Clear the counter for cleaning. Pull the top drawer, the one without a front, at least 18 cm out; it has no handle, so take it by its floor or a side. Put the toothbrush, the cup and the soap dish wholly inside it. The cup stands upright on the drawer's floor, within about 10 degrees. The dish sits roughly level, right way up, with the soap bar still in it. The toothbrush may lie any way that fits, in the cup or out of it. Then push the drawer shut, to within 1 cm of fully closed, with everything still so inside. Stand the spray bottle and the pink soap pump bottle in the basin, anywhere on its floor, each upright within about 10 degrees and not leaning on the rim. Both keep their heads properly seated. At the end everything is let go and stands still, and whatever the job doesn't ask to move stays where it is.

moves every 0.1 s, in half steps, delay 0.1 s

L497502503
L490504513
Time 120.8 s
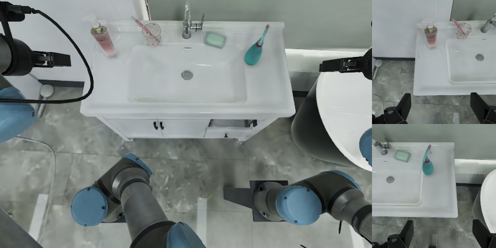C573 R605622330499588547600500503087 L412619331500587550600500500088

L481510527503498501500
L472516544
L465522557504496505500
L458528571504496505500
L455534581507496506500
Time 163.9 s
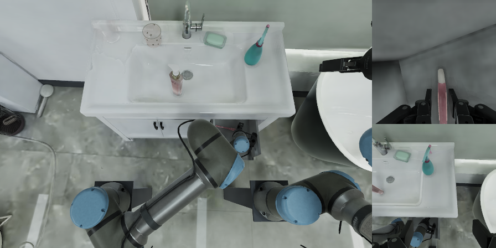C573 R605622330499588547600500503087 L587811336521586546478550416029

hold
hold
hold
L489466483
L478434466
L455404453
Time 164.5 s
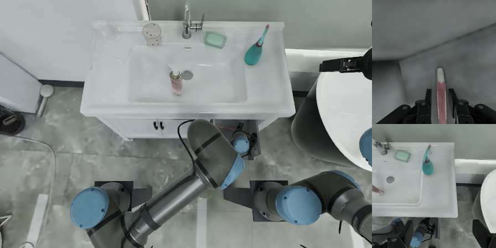C573 R605622330499588547600500503087 L586808335521587545478549416029

L441402457
L429402458
L427402458
L427404458499500498505
L425402459499500498505
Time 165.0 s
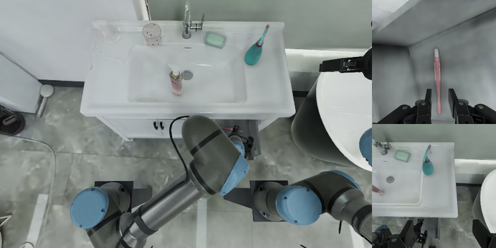C573 R605622330499588547600500503087 L572787324521587545478549416029

L425402459500500500507
L426402457
L427402458
L425404459
L425402459
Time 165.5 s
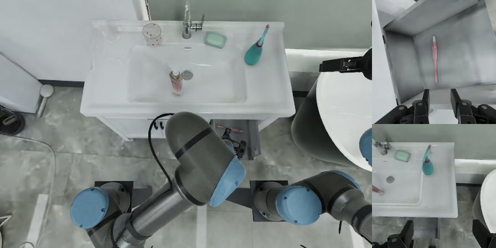C573 R605622330499588547600500503087 L556765315521587545478549416035

L424404457
L426404467499496498505
L424408479498492496505
L423410501496484495505
L422414516493478494500
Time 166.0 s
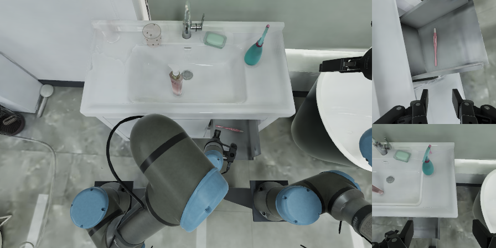C573 R605622330499588547600500503087 L539744307521587545481549415040

L423414538491470493500
L423418551488466492500
L422418562488464492500
L420418563487462490500
L422420562487462490500
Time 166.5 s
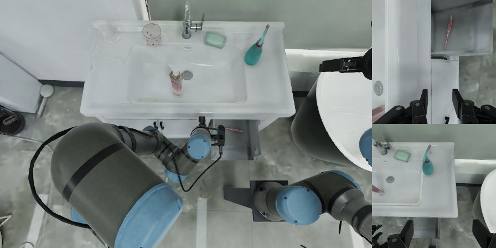C573 R605622330499588547600500503087 L521726317515589542505542409041

L422420562487462490500
L422420564488462492500
L421418565488462492500
L422418564488462492500
L422418564489462489500
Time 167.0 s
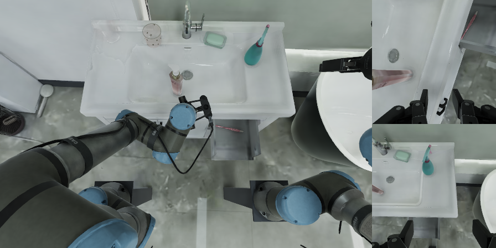C573 R605622330499588547600500503087 L504708331509592537534532412041

L422418562489462489500
L422418562489460489500
L422418564488462492500
L422420564488462492500
L422420564488462492500
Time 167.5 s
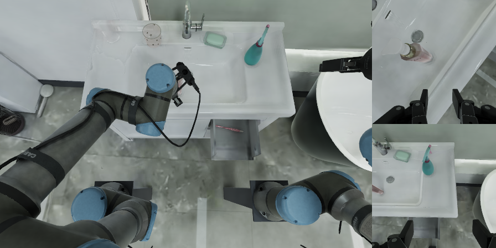C573 R605622330499588547600500503087 L486689345506595531561521424041

L422420562487462490500
L422418564487462490500
L420418563487462490500
L422420562488462492500
L422422562488462492500
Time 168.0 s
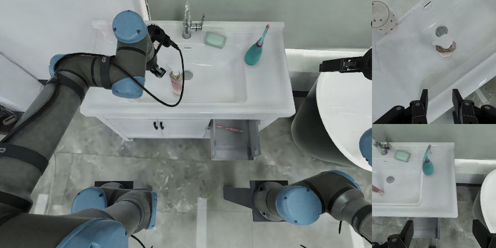C573 R605622330499588547600500503087 L469671359505597523582509443041

L422422564488462492500
L422422564487460490500
L449450540493474494500
L479480517497488497500
hold
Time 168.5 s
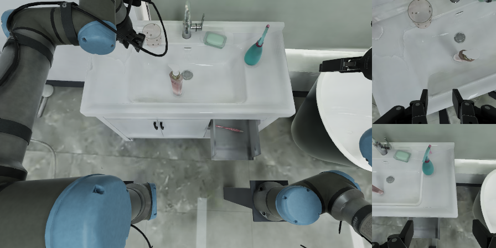C573 R605622330499588547600500503087 L454656372506598516594500466041

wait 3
R497502503
R493506514498494501500
R484512530496488500500
R474520547494480500500
R467524563494474500500
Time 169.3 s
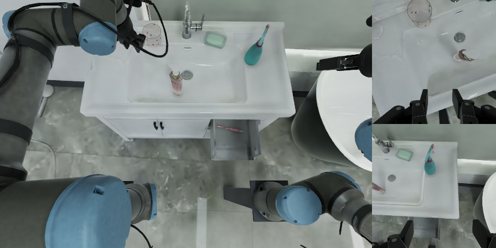C573 R603623333497589546600500508087 L454656371506599516594500466041

R463534578493468503500
R461544589493464503500
R461554600493460505500
R464564608496456506500
R469574616497454508500
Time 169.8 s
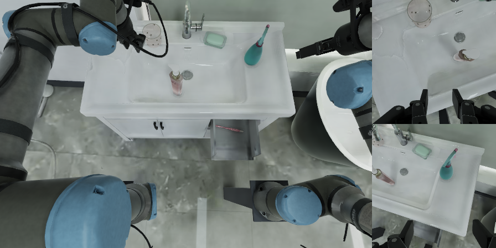C573 R595633352483591538594503534087 L454656371506599516594500466041

R475586618499454509500
R482596620503454512500
R489606617506452515500
R498610613510454515500
R506614605512456514500
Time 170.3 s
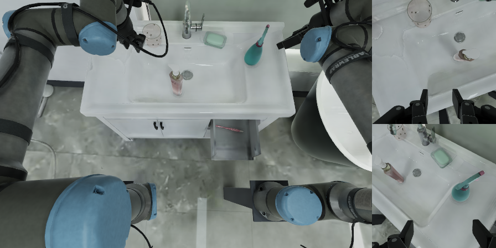C573 R590653378463588529575510565087 L454656371506599516594500466041

R513618596515458516500
R519618585518460517500
R523616573518466517500
R527608560519470514500
R527598550519474514500
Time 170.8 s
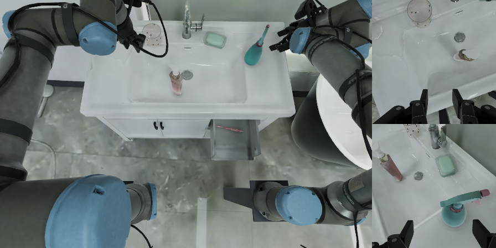C573 R593679398444579525550508586087 L454656371506599516594500466041

R525586540518478512500
R520572528515484509500
R516552519511488506500
R511532511506492504500
R505514507
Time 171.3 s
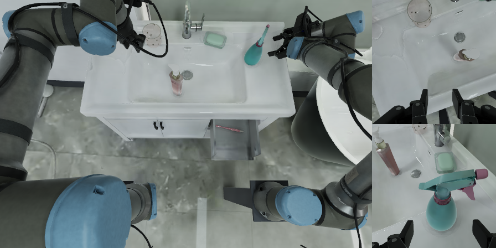C573 R598696405435571525537501593087 L454656371506599516594500466041

R501504502
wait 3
R493508503
R485516506
R478522509
R477524507
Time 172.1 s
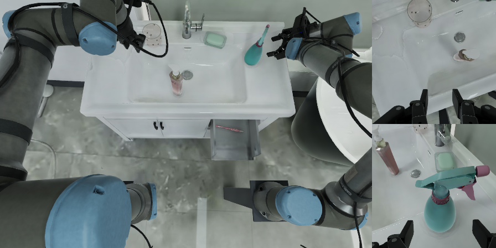C573 R597698406434571525536500593087 L454656371506599516594500466041

R477524507
R477524507
R479524506
R479524506
R479524506
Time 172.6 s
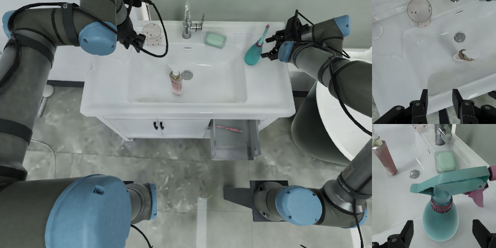C573 R592703408434571525536500593087 L454656371506599516594500466041

R479524506
R479526506
R479526506
R477526507
R479524506
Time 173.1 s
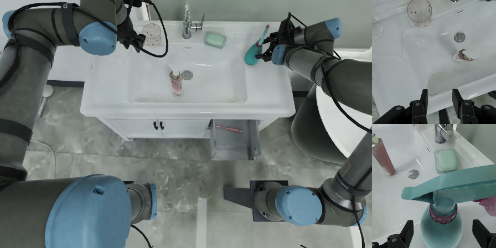C573 R588708410434571525536500593087 L454656371506599516594500466041

R483520505
R487516505
R491512504
R493510503
R494504502
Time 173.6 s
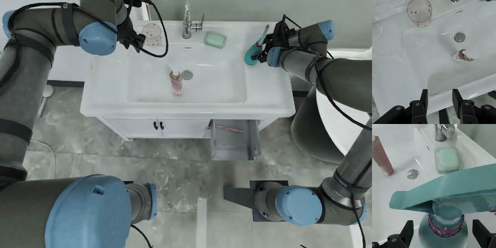C573 R585712411434571525536501593087 L454656371506599516594500466041

R496504502
R498502501500500500460
R498502501500500500460
R498502501500500500460
R498502501500500500460
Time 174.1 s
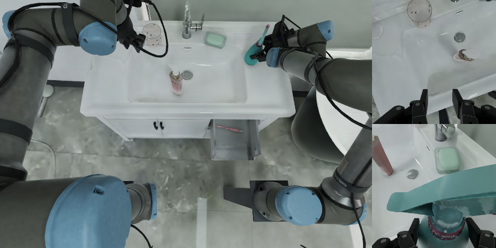C573 R584712411434571525536501593070 L454656371506599516594500466041

R500502500500500500460
R500502500500500500460
R500502500500500500460
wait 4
R495474498
R491446495
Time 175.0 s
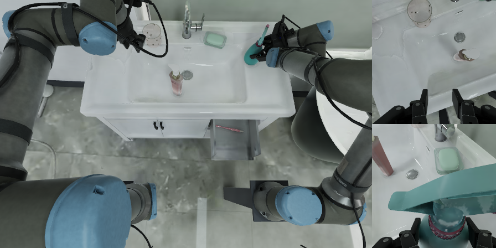C573 R584712411434571525536500593068 L454656371506599516594500466041

R468428485
R450430477
R458458481
R484478492
hold
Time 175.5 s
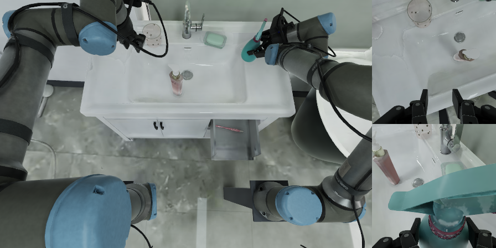C573 R577700408434571525536501593068 L454656371506599516594500466041

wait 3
R462520498500494500490
R370576493500478500490
R257646469500460500490
R306622469500468500490
R295632441500466500490
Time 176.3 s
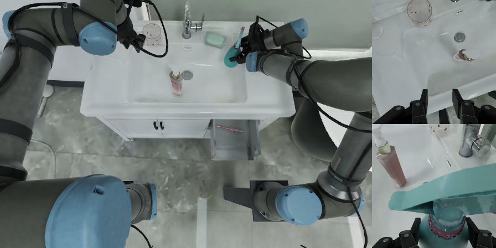C573 R552715405431571515522500598068 L454656371506599516594500466041

R302632421500464500490
R324616427500468500490
R402568449500482500490
R469524482
R474520485
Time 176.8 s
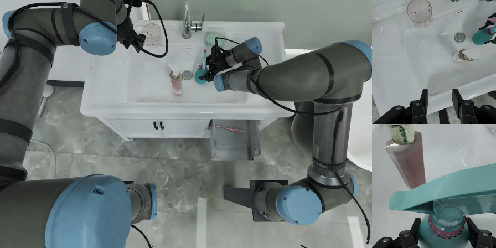C573 R519736393429571501502500600068 L454656371506599516594500466041

R500504500
hold
hold
hold
hold
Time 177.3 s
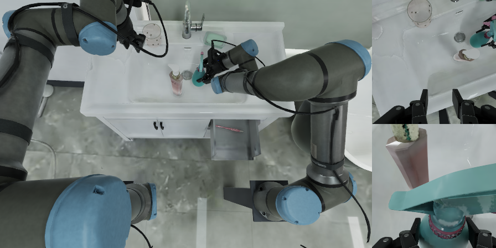C573 R517738392429571501501500600068 L454656371506599516594500466041

hold
R500510500
R500518500
R500524500
R500524500
R500526500
R500526500
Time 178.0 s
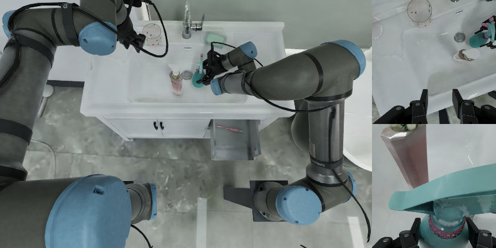C573 R517742392429571500501500600068 L454656371506599516594500466041

R500522500
R500516500
R500512500
R500508500
R500506500
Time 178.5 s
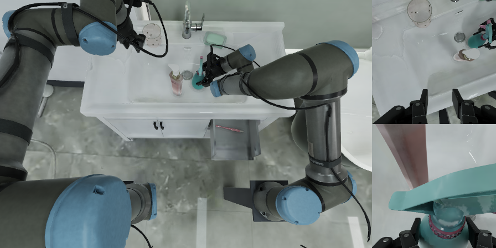C573 R517746392429571500501500600068 L454656371506599516594500466041

hold
R498502501500500500520
R498500501500500500520
R500500500500500500520
R500500500500498500516
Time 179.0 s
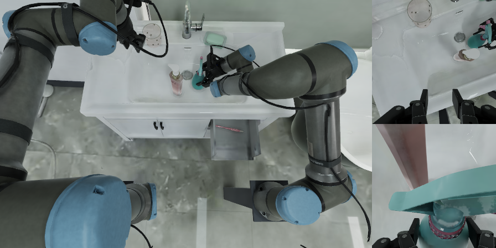C573 R517747392429571501501500600078 L454656371506599516594500466041

hold
hold
hold
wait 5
R525476498
R549450499
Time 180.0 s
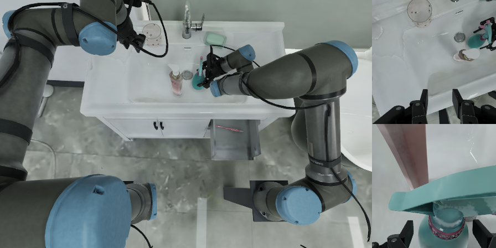C573 R517747392429571500500500600088 L454656371506599516594500466041

R568428503
R565426506
R556428520500506494500
R547426537499510487500
R533424564497516477500
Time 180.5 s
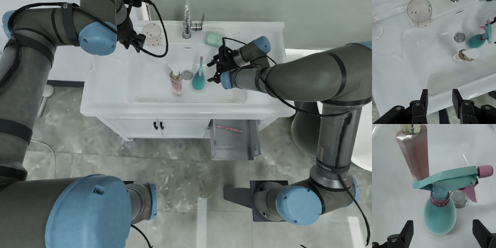C573 R530733393431572500502501600088 L454656371506599516594500466041

R523422579497516471500
R515422589495520467500
R513422590495520467500
R507446560498514479500
R502472527501504491500
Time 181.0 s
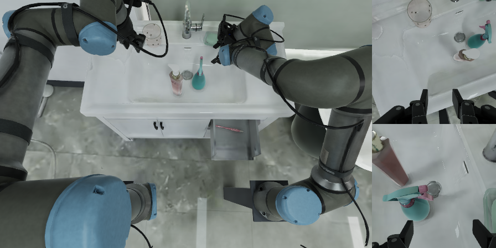C573 R536716412451587506517503598088 L454656371506599516594500466041

R498494501
R498496501
R498496501
R498496501
hold
hold
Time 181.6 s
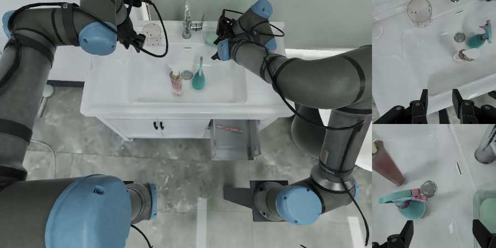C573 R536715412451587506517502599088 L454656371506599516594500466041

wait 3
R504500516498502496500
R513500553497508486500
R527498597497516476500
R537498619495520467500
R540494609494520470500
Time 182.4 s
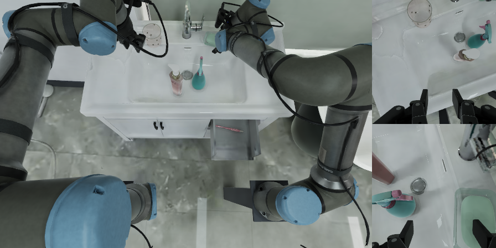C573 R538714423460591508523501597088 L454656371506599516594500466041

R530494574495514478500
R516500534498506490500
R506504509
R502506499
R502506499
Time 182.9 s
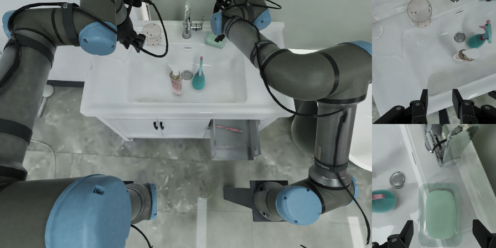C573 R543712435472596509530500595088 L454656371506599516594500466041

R502506499
R502504499
hold
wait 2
R496510500
R492520501
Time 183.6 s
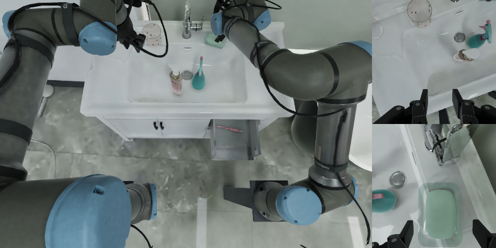C573 R543713435472596509530500595088 L454656371506599516594500466041

R487526501
R487526501500502500500
R489526500
R490528502
R490528502
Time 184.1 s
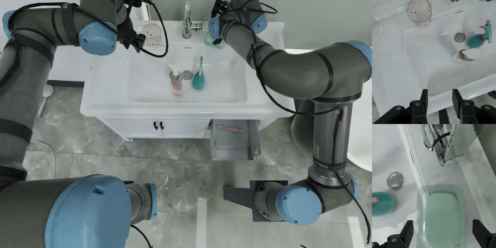C573 R541718436472596509531500595088 L454656371506599516594500466041

R490526502
R492520501
R494516500
R496512502
R496510502
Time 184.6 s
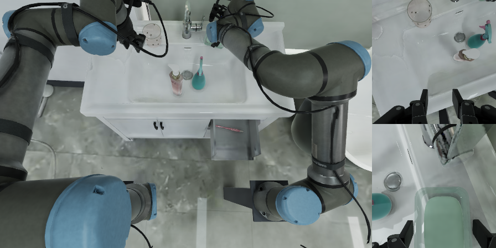C573 R540723436472596509531500595088 L454656371506599516594500466041

R496506502
R496502502
hold
hold
R498500501500500500460
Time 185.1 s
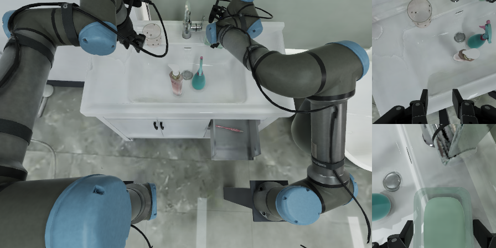C573 R539725436472596509531500595088 L454656371506599516594500466041

R498500501500500500460
R498500501500500500460
R498498501500500500460
R500498500500500500460
R500498500500500500460
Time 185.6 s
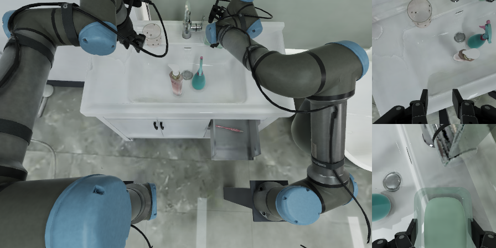C573 R539725436472596509531500595076 L454656371506599516594500466041

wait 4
R504494498
R507486497
R510462492500502500490
R510440487
R501422454500518500490
R494418427500530500490
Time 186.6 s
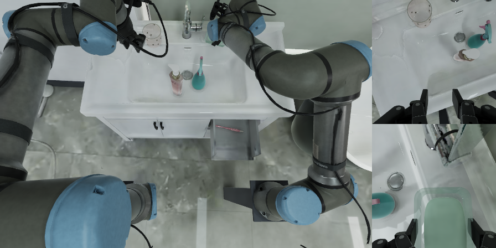C573 R540718434472596509532500595076 L454656371506599516594500466041

R488416401500542500490
R487414404502540499490
R488414401502542499490
R486414402500542500490
R486414402501542502490
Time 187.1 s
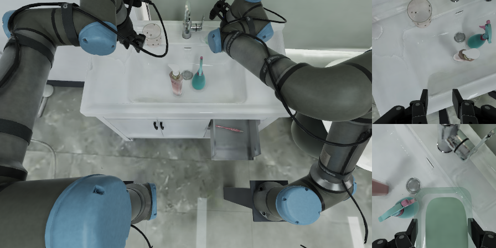C573 R538700413477596517559500581076 L454656371506599516594500466041

R486416402501540502490
R488416401502540499490
R487416399500542500490
R491448435500526500490
R497476471500512500490
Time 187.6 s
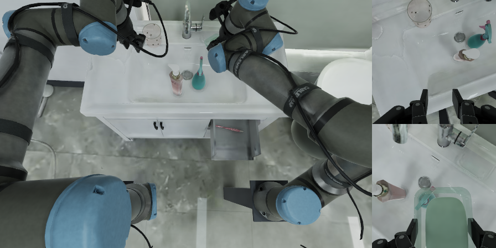C573 R535681391483596524581500558076 L454656371506599516594500466041

hold
hold
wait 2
R496502495
R494506479498504501490
R488514455498510501490
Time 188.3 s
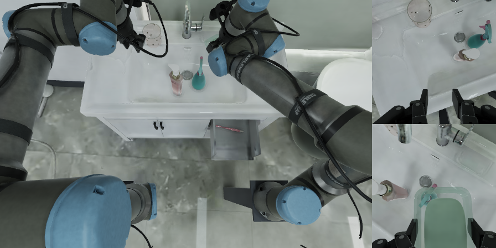C573 R535680389484596524583500556076 L454656371506599516594500466041

R487518432496516500490
R485526411496520500490
R489532392495524498490
R493540377497526497490
R500544366497530497490
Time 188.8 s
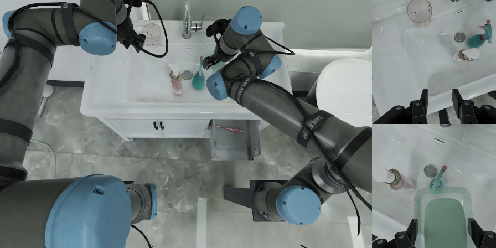C573 R532686371488597523590501543076 L454656371506599516594500466041

R510550360497532497490
R520554358497534499490
R532558362499534498490
R543560366501534497490
R553562375503534497490
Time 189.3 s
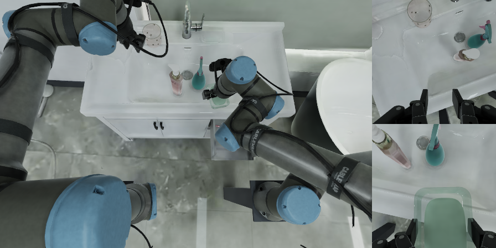C573 R536698340496597523598500519076 L454656371506599516594500466041

R559562385504532498490
R564562398504530500490
R566560413505528502490
R563556427507524501490
R558548442507522501490
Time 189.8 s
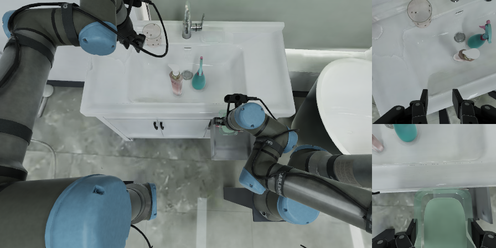C573 R549712316502597526600499495076 L454656371506599516594500466041

R548540454504518500490
R539530469503514501490
R523518482503508501490
R512508493
R503502497
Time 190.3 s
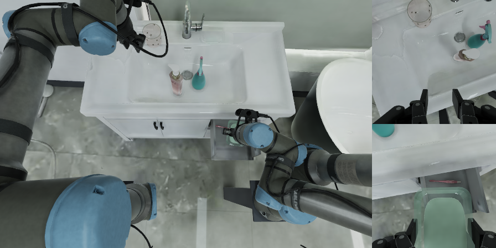C573 R558719308505596529599500484076 L454656371506599516594500466041

hold
hold
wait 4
R500504500
R498512501498508501490
R494526502498520501490
